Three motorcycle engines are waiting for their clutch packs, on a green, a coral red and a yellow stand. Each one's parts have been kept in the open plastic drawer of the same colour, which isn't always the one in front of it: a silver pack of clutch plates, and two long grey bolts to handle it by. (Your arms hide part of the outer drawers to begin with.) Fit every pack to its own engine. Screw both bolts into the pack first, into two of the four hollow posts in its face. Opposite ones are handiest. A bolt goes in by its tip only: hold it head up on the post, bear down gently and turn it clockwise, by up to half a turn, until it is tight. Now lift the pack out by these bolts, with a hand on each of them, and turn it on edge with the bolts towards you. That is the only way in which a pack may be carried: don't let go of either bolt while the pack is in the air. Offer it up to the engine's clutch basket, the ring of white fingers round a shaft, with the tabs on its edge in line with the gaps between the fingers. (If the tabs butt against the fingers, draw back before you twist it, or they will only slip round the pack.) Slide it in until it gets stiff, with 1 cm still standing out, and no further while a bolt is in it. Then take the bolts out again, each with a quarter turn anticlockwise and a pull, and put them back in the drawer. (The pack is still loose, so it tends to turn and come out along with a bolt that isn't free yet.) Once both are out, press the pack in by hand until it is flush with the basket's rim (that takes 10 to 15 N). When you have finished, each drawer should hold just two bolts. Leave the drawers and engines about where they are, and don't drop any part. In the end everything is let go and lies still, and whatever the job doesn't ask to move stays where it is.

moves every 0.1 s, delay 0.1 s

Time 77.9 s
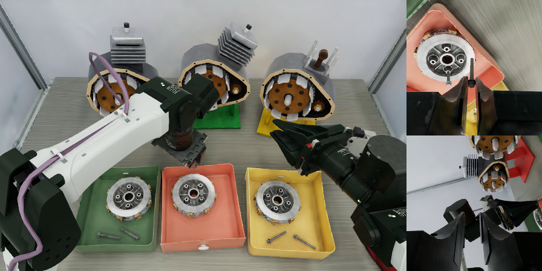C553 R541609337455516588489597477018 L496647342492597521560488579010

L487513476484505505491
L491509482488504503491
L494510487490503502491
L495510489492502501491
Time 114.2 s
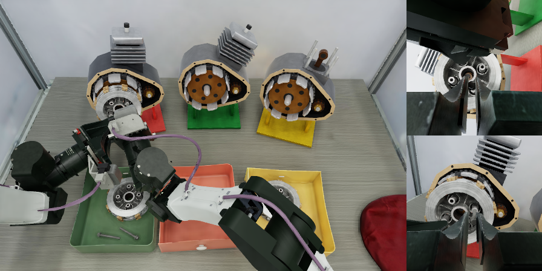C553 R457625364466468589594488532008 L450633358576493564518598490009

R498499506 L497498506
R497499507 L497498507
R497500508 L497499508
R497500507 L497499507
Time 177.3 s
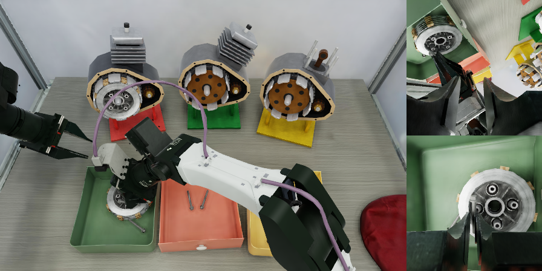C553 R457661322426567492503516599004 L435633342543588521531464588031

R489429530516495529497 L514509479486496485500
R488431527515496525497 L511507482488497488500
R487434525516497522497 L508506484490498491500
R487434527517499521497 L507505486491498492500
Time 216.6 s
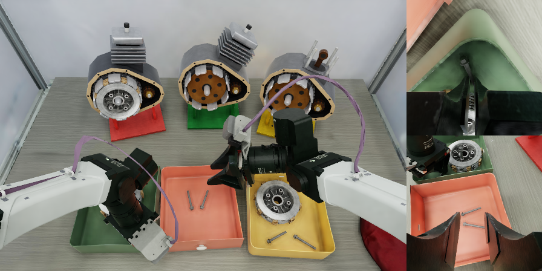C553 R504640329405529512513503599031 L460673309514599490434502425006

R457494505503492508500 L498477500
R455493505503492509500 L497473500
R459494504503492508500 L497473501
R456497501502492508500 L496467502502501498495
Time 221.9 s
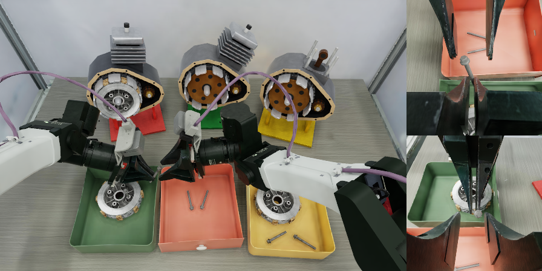C553 R479639331401516495495501600031 L473646331590544504504502400005

R500507500497487501500
R501505501497487502500
R502505501497487502500
R503506500497487502500
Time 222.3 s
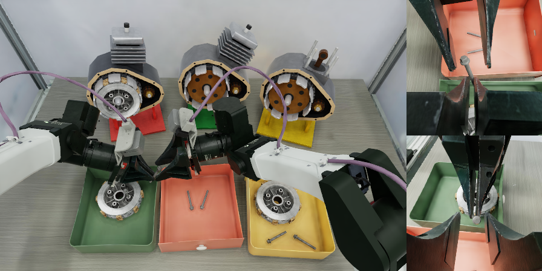C553 R477640332402514483484503599031 L473646331590544504504502400005

R503507500497487502500
R503507499496487502500
R503507499496487502500
R505506498496490501500
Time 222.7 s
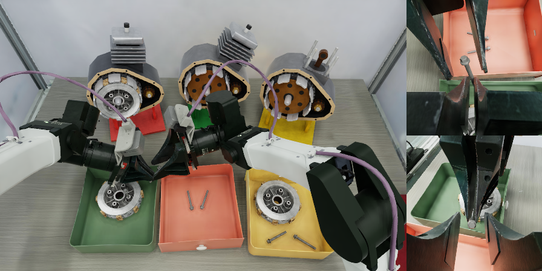C553 R475640333405512472472504596031 L473646331590544504504502400005

R507505498497494500500
R509505497497496500500
R508504499
R507502500
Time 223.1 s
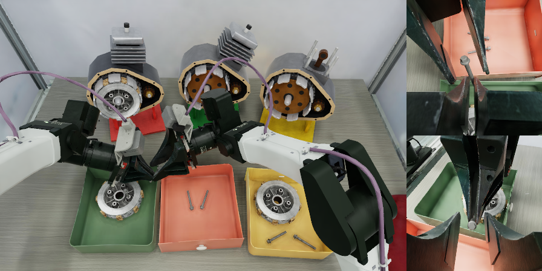C553 R475641332407511466466506594031 L473646331590544505504502400005

R507502502
R506503502
R504503501
R502502500
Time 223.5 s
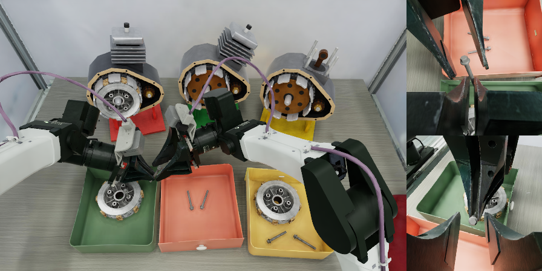C553 R476642333407510465466507594031 L473646331590544505504502400005

hold
hold
hold
hold
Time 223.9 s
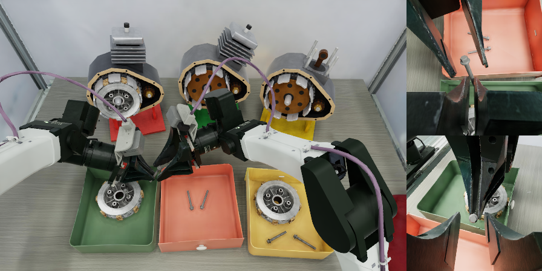C553 R477642333407510464465507593031 L473646331590544505504502400005

R499500500500501500469
R499500500500501500469
R499500500500501500481
R499500500501501500492
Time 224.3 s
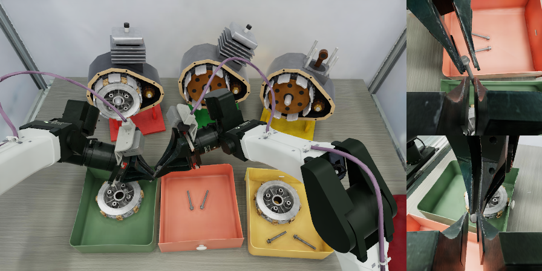C553 R477642333407510464465507593009 L473646331590544505504502400005

R499500500501501500492
R500500500501501500492
hold
hold
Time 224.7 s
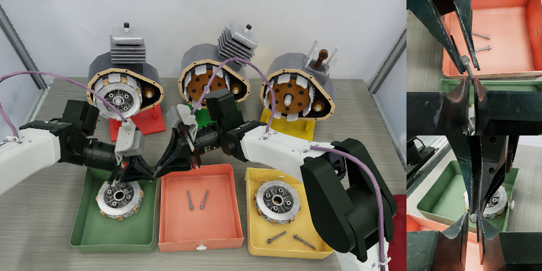C553 R476642333407509465465507593009 L473646331589545505504503400005

hold
hold
hold
L500499499499500500514
L500499499499500500513
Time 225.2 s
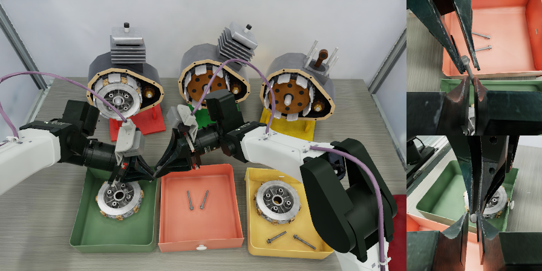C553 R476642333407509465465506593009 L473646331589545505504502400005

L500499499499500500512
R500497500
R500496499
R500495499
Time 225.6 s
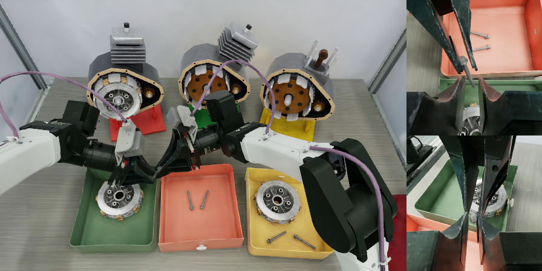C553 R477643333407510466467507594009 L473646330589545504504501400017

R500495499
R500495499
R499495500 L500499502
R500495500 L488494501
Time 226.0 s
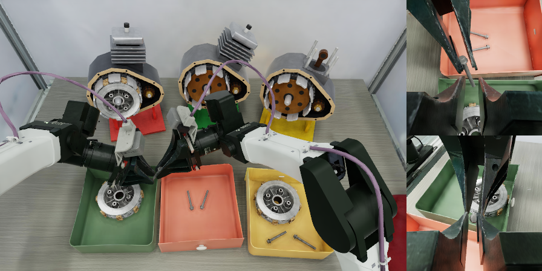C553 R477643333407511466467508594009 L473646330589545504504501400017

R499495500 L475489500501499499500
R492497499500504497492 L463488496501495499500
R484498497500509494492 L456489491501491499500
R483500498500511493492 L466491486501492498500
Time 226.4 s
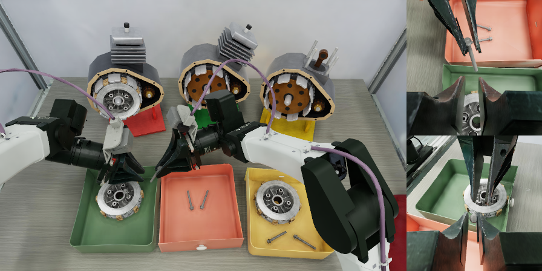C553 R476642333406512468469508595009 L463645332588546510510501401017

R479503496500514492492 L468491480502491498500
R478506499499516491492 L467492480502490498500
R480508503499517491492 L466495480501489498500
R480508505499518491492 L463496482501488498500
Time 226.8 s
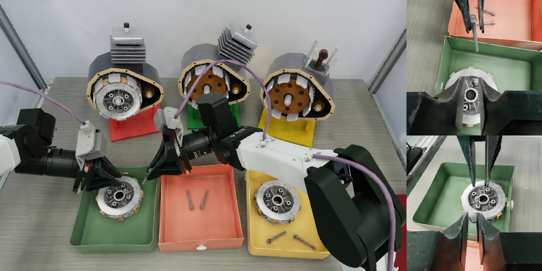C553 R471641331405519477478510597009 L453644328587546519521501402017

R480507506499519491492 L464496481502488498500
R481507505499519491492 L467497481502489498500
R481506505500519491492 L465496480502489498500
R481506505500520491492 L465496480502489497500
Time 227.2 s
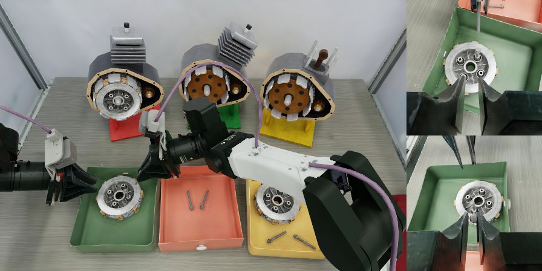C553 R465642330404528492495511599009 L438644323582547533537502407017

R483507505499519491492 L468497480501489497500
R483507505498520490492 L468497478501488497500
R482506506498520490492 L468496478502489497500
R482502507499519491492 L469495480502489498500
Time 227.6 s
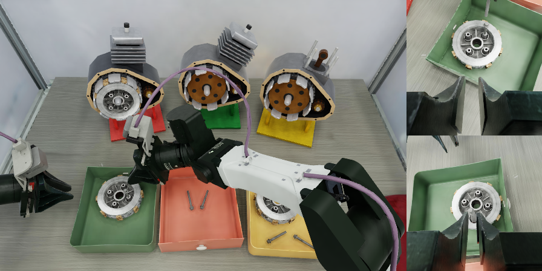C553 R460645329407536504509512599009 L427644320577547544549502413017

R478499508500521491492 L482496485502493497500
R477502508500524489492 L497496491501498497500
R475507508499526488492 L506497494501501497500
R475513507498527486492 L507497496501501497500
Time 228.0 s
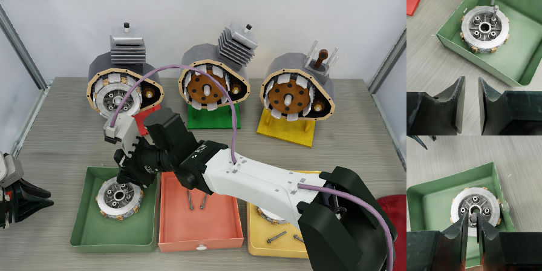C553 R454641329412544519525509596009 L418644316572547551556503417017

R476522508497528485492 L506497497
R480533509496529483492 L506497497
R489536509496524485492 L505498497
R492535509496522486492 L504498498
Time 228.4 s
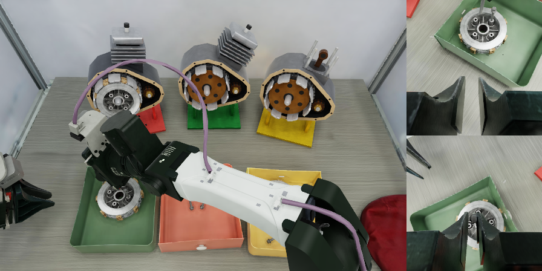C553 R444639328424553537546505589009 L419644315573545550556502417017

R494531508497520488492 L503498499
R491526509498519489492 L501498500
R493528506498515491492
R496532503498512493492
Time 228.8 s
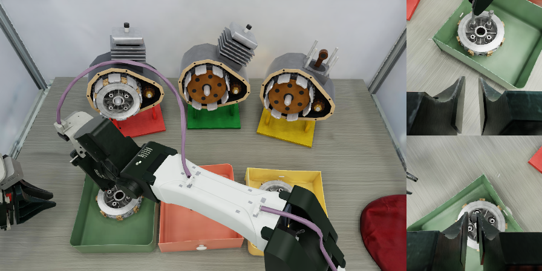C553 R441640330433559545557502582009 L420643315574544551556502417017

R500535503498510494492
R499534505498509495492
R496534505499507496492
R494531504499506497492
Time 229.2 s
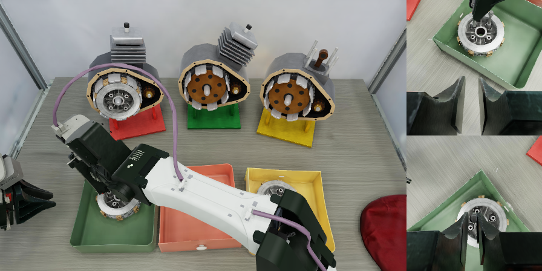C553 R442643330438562548562501578009 L420643315574544551556502417017

R494526503500505498492
R494520503500504499492
R493517503501504499492
R493517503501504499492
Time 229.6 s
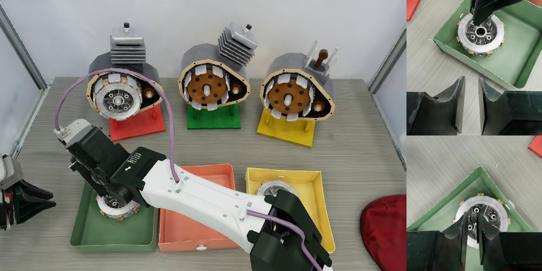C553 R442646329440564548563501578009 L420643315574544551556502417017

R493517503501504500492
R495517502
R496512503
R497505504
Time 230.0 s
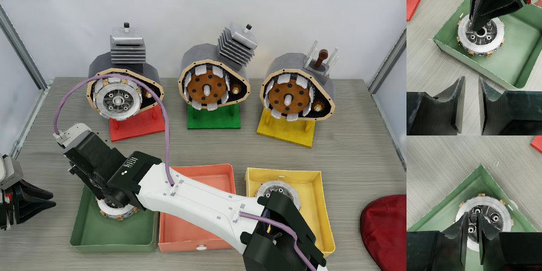C553 R441650329442565550565500576009 L420643315574544551556502417017

R498500503
R499499502
hold
hold
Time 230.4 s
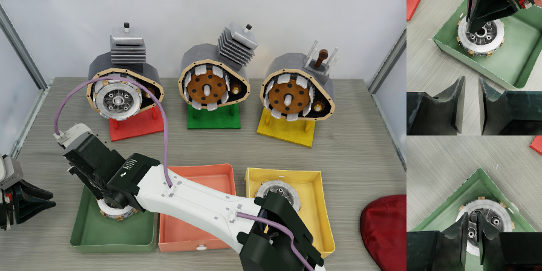C553 R440650330442563551566500575009 L420643315574544551556502417017

R502502499
R502501499
hold
hold
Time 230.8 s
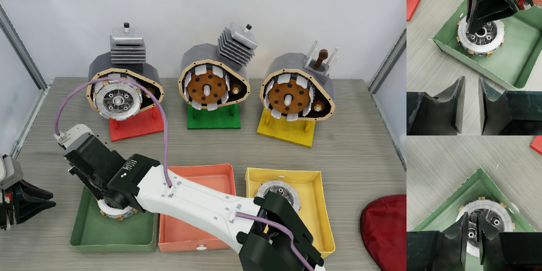C553 R440651330442563551566500575009 L420643315574544551556502417017

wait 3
R506502503497500500492
R509504506495500501492
R509504505495500501492
R507502504496500501492
R503497504
R500496501
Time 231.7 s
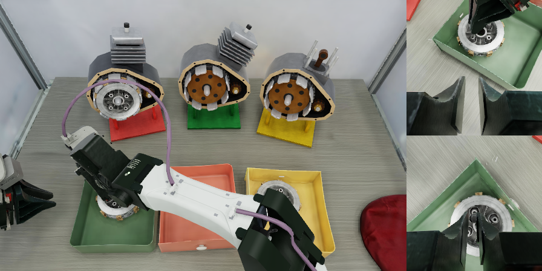C553 R442654331443566549566501575009 L420643315574544551556502417017

R499498500
R499499500
R498499501500499503492
R499500500
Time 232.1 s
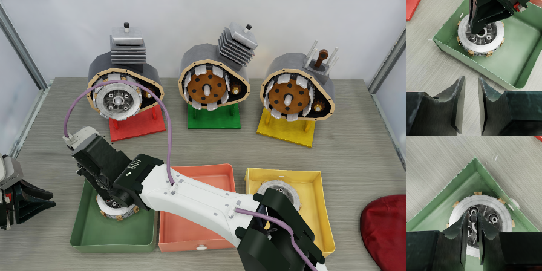C553 R442655331443566549566502575009 L420643315574544551556502417017

R500501500
R501501500
R501499500
R501497500
